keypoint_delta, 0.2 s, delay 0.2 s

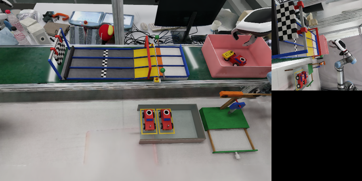R 551 471 597, 12 99 6, -40 0 92, 36, tips -20 112 195, -18 163 196, -17 126 121, -38 126 106, -58 118 91. L -478 346 556, 98 -15 12, -12 0 99, 55, tips 6 101 198, 2 170 198, 8 123 121, 30 123 107, 51 116 93. Camera 823, 4 85 52, 100 -5 0

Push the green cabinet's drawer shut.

R494492371457503494516500493t500500500i500500500m500500500r500500500 L500500500499500505500500496t500500500i500499500r500500500
